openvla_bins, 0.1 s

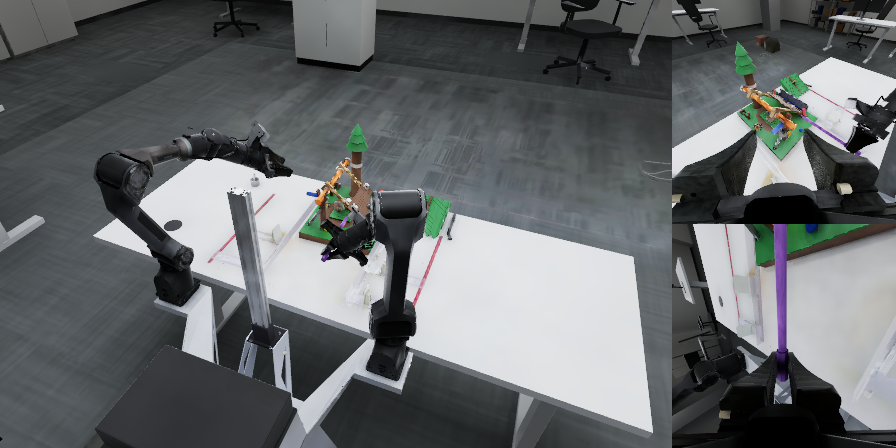R -22 80 1219, -64 42 64, 69 68 24, 13. L -148 -163 1247, 78 18 60, 42 57 -71, 60. Camera 926, -1 -78 -62

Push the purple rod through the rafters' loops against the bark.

129 126 130 128 128 128 0 128 128 128 128 128 128 153
